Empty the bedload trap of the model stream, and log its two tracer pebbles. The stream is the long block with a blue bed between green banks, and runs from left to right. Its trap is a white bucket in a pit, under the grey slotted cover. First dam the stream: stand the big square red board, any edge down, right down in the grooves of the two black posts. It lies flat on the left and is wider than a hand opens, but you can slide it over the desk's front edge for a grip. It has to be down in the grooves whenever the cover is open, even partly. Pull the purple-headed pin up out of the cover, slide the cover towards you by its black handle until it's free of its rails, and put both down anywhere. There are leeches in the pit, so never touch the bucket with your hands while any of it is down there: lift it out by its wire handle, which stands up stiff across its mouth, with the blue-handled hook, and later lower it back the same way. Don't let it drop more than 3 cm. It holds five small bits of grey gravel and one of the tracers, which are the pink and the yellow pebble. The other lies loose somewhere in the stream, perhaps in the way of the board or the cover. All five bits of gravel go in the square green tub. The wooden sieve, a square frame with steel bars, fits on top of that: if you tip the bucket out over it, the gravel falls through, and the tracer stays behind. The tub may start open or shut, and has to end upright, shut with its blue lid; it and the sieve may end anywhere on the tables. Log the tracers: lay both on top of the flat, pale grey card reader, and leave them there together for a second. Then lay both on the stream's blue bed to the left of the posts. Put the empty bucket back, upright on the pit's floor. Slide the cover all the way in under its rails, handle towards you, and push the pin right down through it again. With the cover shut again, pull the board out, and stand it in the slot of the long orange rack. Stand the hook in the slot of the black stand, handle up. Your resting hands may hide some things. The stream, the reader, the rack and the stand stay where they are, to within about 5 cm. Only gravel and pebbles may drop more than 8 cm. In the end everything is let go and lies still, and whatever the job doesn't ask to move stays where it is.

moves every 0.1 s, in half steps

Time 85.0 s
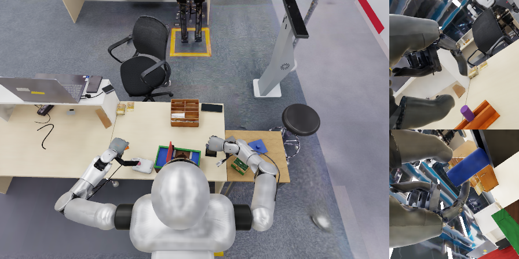C561 R531822400494568573400495496040e591767333 L398810387474590536452521415037e362767297

R500440500
R505452504503500499496
R507482505
R504496502
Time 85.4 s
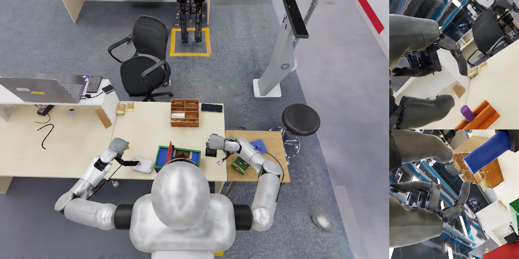C561 R531816400494568573400495496040e594765332 L398810387474590536452521415037e362767297

hold
hold
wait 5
R497498503498504504500e498502499
R490490509492516514500e497508497
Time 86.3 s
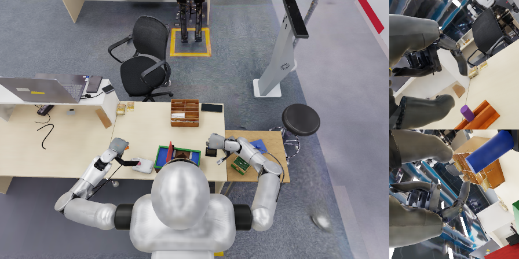C561 R531815401495569573400493499040e594765332 L398810387474590536452521415037e362767297

R484480517483532528500e495518491
R480478520475546537500e494526484
R486482518464554543500e492532479
R492488509454554545500e491536476
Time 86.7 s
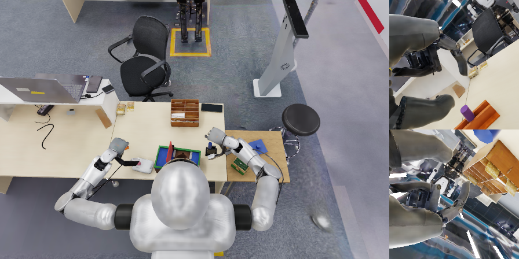C561 R529809406497582557412471537040e593770329 L398810387474590536452521415037e362767297

R500500500448554545500e492536474
R501510487444550543500e492536473
R503516477444540539500e493534471
R500516470446532533500e492532473
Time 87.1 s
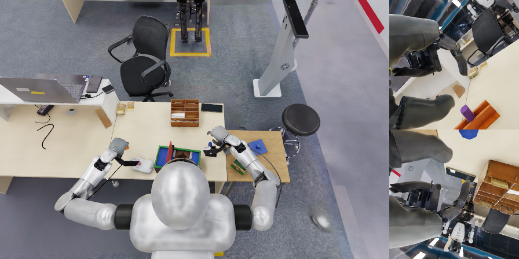C561 R530809405485596524441472576040e592776324 L398810387474590536452521415037e362767297

R499516467453524527500e493526475
R496512470464514522500e494520480
R498510479479508513500e497514488
R498506490491502505500e498506495
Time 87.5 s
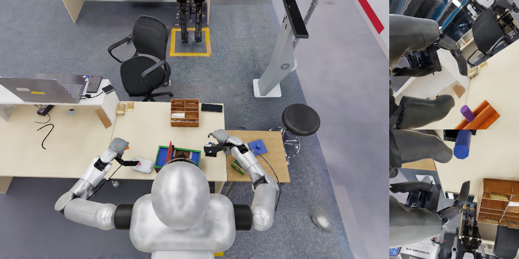C561 R530811400474596505452483586040e591779321 L398810387474590536452521415037e362767297

R499504497
hold
hold
hold
R500512500500492500500
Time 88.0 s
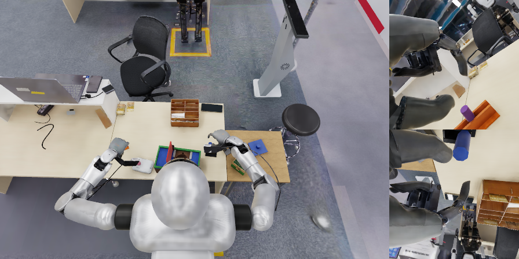C561 R529811400473596503450483585040e591779321 L398810387474590536452521415037e362767297

R500524500500484500500
R499520502501488498500
R498518504
R497524501
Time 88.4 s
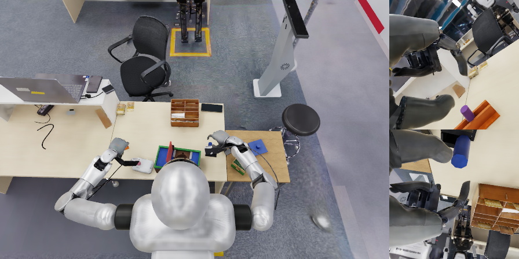C561 R530816400474596502445483582040e590779323 L398810387474590536452521415037e362767297

R498528499
R499530497
R499532497
R497532497
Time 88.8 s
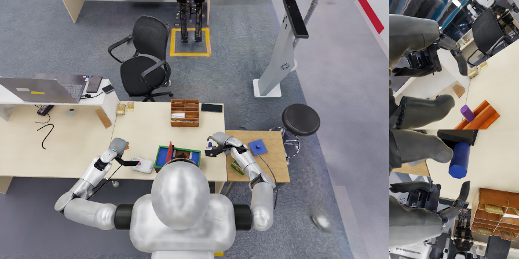C561 R530821400474596502445483582040e588779323 L398810387474590536452521415037e362767297

R497520497499498502461
R496508498499498502461
R498502499500500500481
R498502499500500500481
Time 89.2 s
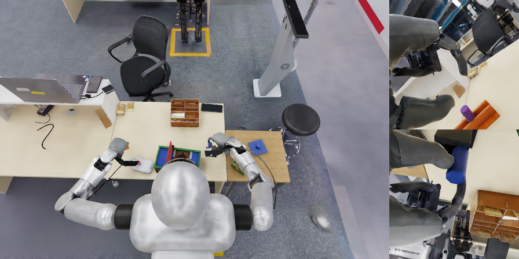C561 R529823400473596502445483581023e587780323 L398810387474590536452521415037e362767297

R500502500500500500481
R501474498
R499448497
R504432502
R505432504
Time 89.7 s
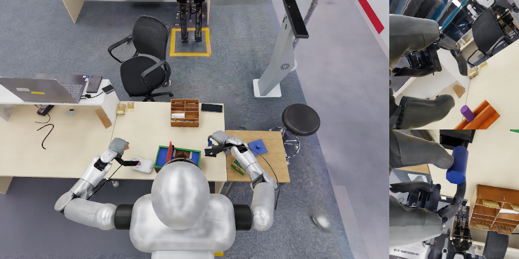C561 R529814399473596501444483581023e590778323 L398810387474590536452521415037e362767297

R504430506
R503432503
R483434495
R463436486503504499490
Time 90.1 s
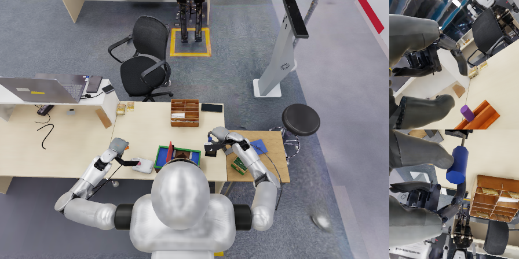C561 R527800398474596502445484582023e592776324 L398810387474590536452521415037e362767297

R439438475
R426442470501502503490
R419444467498502504490
R419444467499502502490
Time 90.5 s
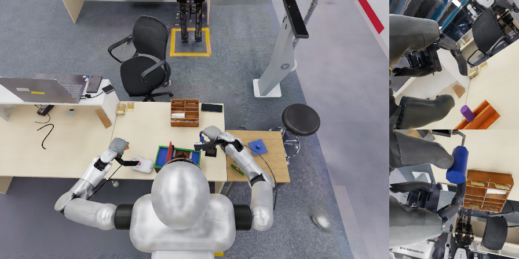C561 R513789393474597502448484584023e587778325 L398810387474590536452521415037e362767297

R449464478
R480484491
hold
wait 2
R482512496500502500490e485508495
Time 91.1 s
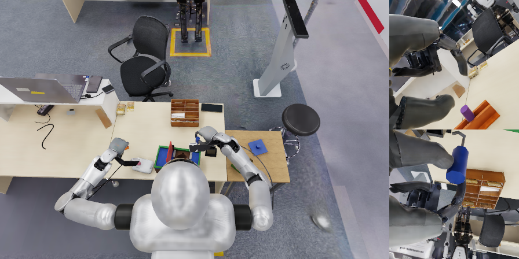C561 R508786391474596503448483584023e581780325 L398810387474590536452521415037e362767297

R434542482498506499490e447526486
R380570456497506501490e406544470
R347570431497504503490e384546456
R352550424496504505490e387536453
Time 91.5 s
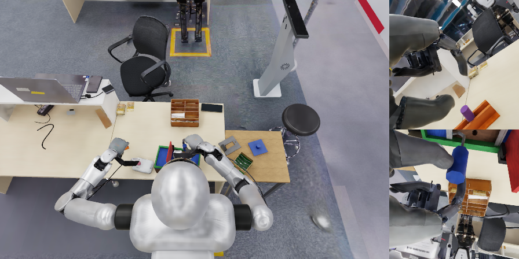C561 R486798383475597505453484587023e566786320 L398810387474590536452521415037e362767297

R395522441498502505490e419520465
R450506469e464508482
R486502492
hold
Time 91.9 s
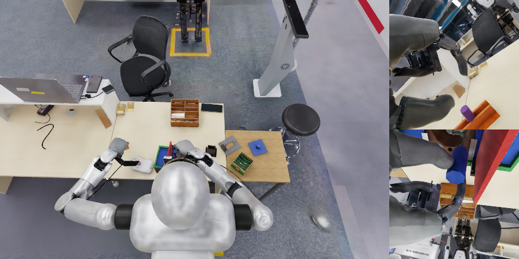C561 R477800377473596504454483587023e558788316 L398810387474590536452521415037e362767297

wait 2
R500514500
R501524498
R501528498
R503530499
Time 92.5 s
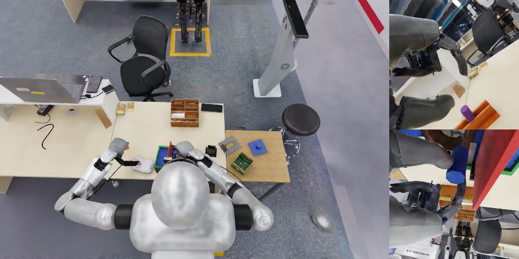C561 R476804377473596504454483587023e558789315 L398810387474590536452521415037e362767297

R503530499
R503528499
R501528498
R501530498
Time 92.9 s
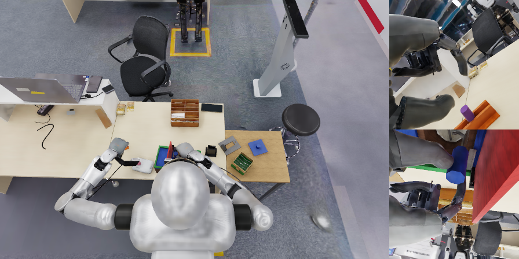C561 R477810377473596504454483587023e558789314 L398810387474590536452521415037e362767297

R501530498
R503524499
R501522498
R510514498
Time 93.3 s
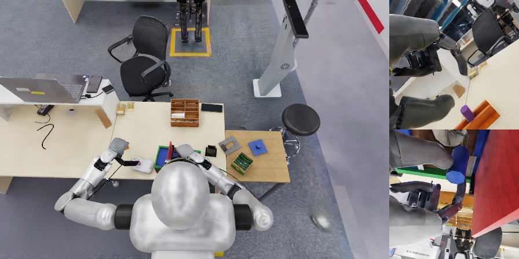C561 R477814377473596504454483587023e559790314 L398810387474590536452521415037e362767297

R519506495
R524500495
R525502493
R515496496
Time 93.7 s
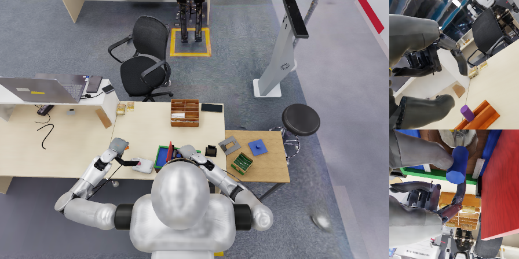C561 R480814376473596504454483587023e562791312 L398810387474590536452521415037e362767297

R507490499
R502486501
R501484503
R503482503
